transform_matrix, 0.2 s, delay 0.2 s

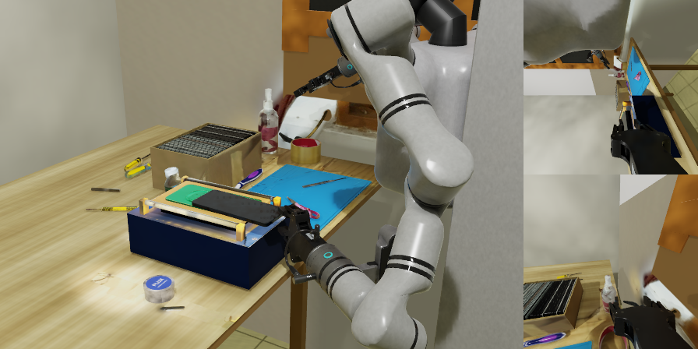R 523 -214 178, 82 15 -56, 18 -98 -1, 64. L 75 313 119, 93 -37 0, 0 0 -100, 33. Camera -544 946 555, 68 -63 -37, -68 -73 0
right matrix: 0.548 0.178 0.817 0.523 0.089 -0.984 0.155 -0.214 0.832 -0.012 -0.555 0.178; gripper: 0.064
left matrix: -0.368 0.003 0.930 0.075 -0.930 -0.002 -0.368 0.313 0.000 -1.000 0.004 0.119; gripper: 0.033

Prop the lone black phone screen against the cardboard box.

left matrix: -0.362 0.005 0.932 0.094 -0.932 0.005 -0.362 0.316 -0.007 -1.000 0.003 0.119; gripper: 0.032
